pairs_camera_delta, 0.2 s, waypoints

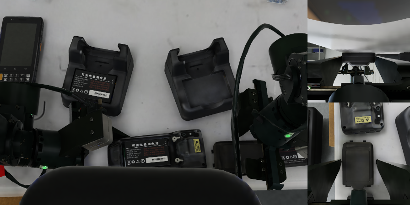R 132 78 915, -39 47 80, -2 -87 50, 63. L -47 86 915, 89 14 43, -10 -86 49, 68. Camera 849, 0 -50 -87

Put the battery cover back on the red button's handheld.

R: position x=+0 y=+4 z=+2 rotation rx=-0.5 ry=+0.1 rz=-0.3 grip=-39 | L: position x=+0 y=-1 z=+0 rotation rx=-0.7 ry=-0.6 rz=+0.2 grip=-41
